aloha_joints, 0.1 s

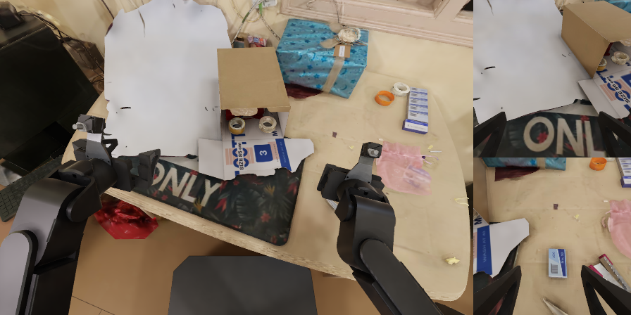R joints 12 18 27 -119 -1 -48 51, 438 -226 95, 77 -21 -61, -27 -96 -1, 66. L joints -16 -18 8 126 24 -10 -51, 455 243 172, 84 -22 -50, -25 -97 0, 99. Torso joints 58. Base. Camera 218 27 552, 49 0 -87, 0 -100 0
[-0.277, -0.311, 0.146, 2.195, 0.425, -0.172, -0.883, 0.99, 0.217, 0.318, 0.473, -2.080, -0.013, -0.832, 0.883, 0.66, 0.058, 0.000, 0.000, 0.000]

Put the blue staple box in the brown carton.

[-0.277, -0.311, 0.146, 2.195, 0.425, -0.172, -0.883, 0.99, 0.218, 0.318, 0.461, -2.017, -0.080, -0.824, 0.796, 0.66, 0.058, 0.000, 0.000, 0.000]
